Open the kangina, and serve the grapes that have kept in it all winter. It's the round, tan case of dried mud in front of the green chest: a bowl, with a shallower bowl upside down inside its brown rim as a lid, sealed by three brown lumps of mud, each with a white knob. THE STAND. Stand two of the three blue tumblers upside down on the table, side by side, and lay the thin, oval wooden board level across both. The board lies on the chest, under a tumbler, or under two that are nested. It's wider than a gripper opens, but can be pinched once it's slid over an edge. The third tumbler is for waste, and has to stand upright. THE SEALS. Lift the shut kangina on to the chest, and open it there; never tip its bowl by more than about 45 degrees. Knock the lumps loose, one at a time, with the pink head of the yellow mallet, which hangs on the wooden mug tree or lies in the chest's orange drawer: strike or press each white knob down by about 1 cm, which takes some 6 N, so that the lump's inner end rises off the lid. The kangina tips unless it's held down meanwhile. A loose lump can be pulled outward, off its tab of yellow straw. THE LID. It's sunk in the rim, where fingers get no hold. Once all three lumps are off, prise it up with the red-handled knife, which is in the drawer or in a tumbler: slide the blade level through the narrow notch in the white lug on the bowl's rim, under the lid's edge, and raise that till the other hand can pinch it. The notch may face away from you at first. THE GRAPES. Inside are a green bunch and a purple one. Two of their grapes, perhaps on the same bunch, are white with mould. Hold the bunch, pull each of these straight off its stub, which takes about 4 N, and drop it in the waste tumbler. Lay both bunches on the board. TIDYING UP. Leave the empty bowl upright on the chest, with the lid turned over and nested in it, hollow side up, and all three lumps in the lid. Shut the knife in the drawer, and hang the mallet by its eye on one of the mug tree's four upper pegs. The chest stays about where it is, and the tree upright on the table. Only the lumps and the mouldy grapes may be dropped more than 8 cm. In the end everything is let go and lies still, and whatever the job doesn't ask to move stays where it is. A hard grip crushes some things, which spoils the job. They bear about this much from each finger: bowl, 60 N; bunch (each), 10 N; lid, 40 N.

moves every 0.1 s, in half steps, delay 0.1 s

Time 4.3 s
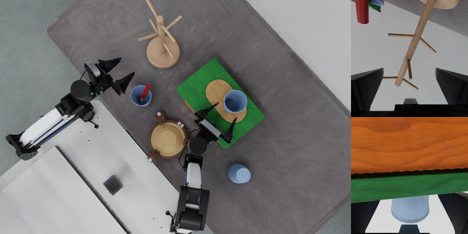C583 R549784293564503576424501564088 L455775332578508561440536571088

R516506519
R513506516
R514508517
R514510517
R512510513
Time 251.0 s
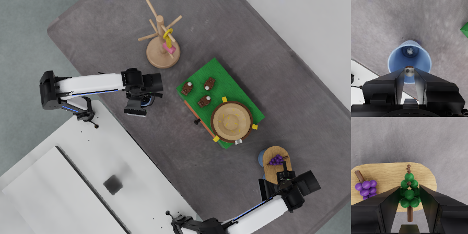C583 R602784225528596503512500401032 L465791308497600500598503482016

hold
hold
hold
R500518500 L500500500500500500539
R500534500 L500500500500500500539
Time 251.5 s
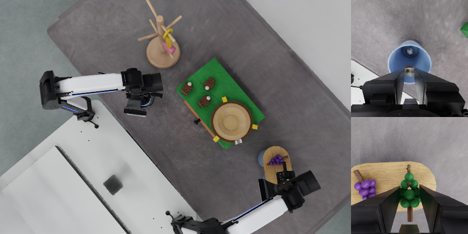C583 R601785225527596502512499401032 L465791308498600500598503482029

R503536503 L504486501501502498525
R506528502 L509470502504502498506
R506514502 L523466504510506498500
R504504501 L534472506515508497500
L550472509521510494500
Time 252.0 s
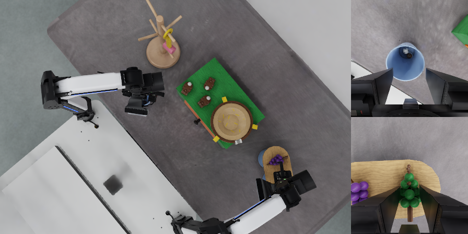C583 R601791225527596502511499401032 L469785309500600505598501480054

L560468513526512491500
L549476511522510493500
L553484512524510494500
L565486514526512491500
L555490510522510493500
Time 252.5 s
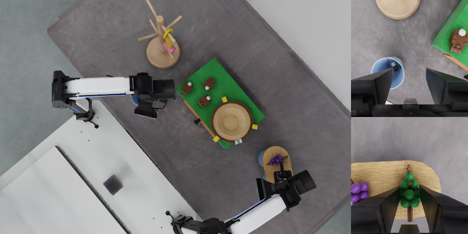C583 R602791225527596502511499401032 L482778311507597523596500470054

L556498511523512491500
L568506513528516489500
L557508510522512490500
L559514511522510490500
L562520511523512491500
